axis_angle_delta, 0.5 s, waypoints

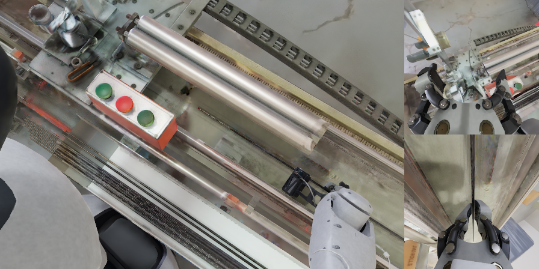R 522 -355 34, 39 5 -92, 91 13 39, 5. L 456 348 408, 77 -23 -59, -26 -97 3, 121. Camera 186 -206 1052, 22 20 -96, 67 -74 0

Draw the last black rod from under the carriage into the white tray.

right position: -2.7 -2.0 3.1; rotation: -0.02 0.90 0.44 1.9; gripper: 0.0
